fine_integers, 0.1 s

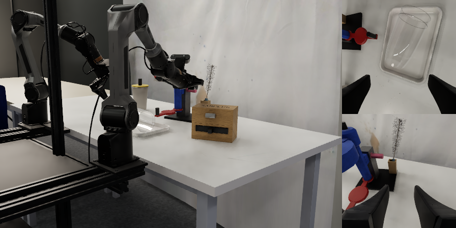R 437 -133 180, 89 29 -36, 31 -95 -1, 40. L 231 90 150, 45 -17 -88, -88 -26 -40, 98. Camera -523 -1103 349, 65 73 -20, 75 -66 0
43722,-13335,17988,-24226,-3805,-16557,4019,23099,9025,15009,-22760,18066,-7158,9763

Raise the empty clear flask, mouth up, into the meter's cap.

43741,-13326,18010,-24227,-3802,-16556,4048,23094,7366,15283,-21153,19090,-5113,9869
